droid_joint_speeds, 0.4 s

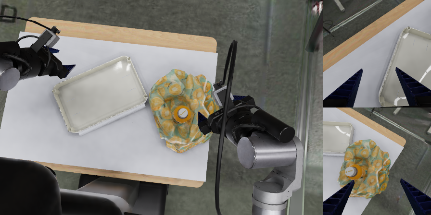R joints 12 -48 -22 -122 -70 76 -119, 321 -348 221, 48 34 -81, 59 -81 1, 103. L joints -19 26 -9 -103 35 75 103, 439 163 135, 45 -33 -83, -57 -82 1, 78. Camera 183 -201 1033, 14 2 -99, 12 -99 0

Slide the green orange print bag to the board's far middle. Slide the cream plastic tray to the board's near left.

[0.12, -0.04, 0.22, 0.59, -0.01, -0.10, -0.93, 0.00, -0.63, -0.07, -0.40, 0.69, 0.10, 0.31, 0.41, 0.42]
